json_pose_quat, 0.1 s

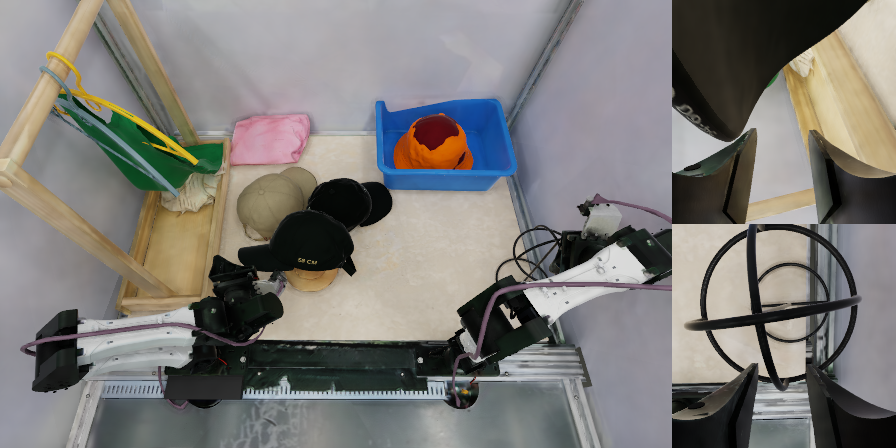R 162 -516 226, 61 -1 -79, -2 -100 -1, 40. L 195 256 158, 95 19 -23, -22 -10 -97, 40. Camera -166 -38 983, 50 2 -87, 1 -100 -2
{"right": {"position": [0.162, -0.516, 0.226], "rotation": [0.001, 0.946, -0.011, 0.324], "gripper": 0.040}, "left": {"position": [0.195, 0.256, 0.158], "rotation": [0.467, -0.620, 0.482, -0.406], "gripper": 0.040}}

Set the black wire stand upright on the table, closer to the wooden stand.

{"right": {"gripper": 0.039}, "left": {"position": [0.196, 0.257, 0.166], "rotation": [0.470, -0.627, 0.458, -0.418]}}
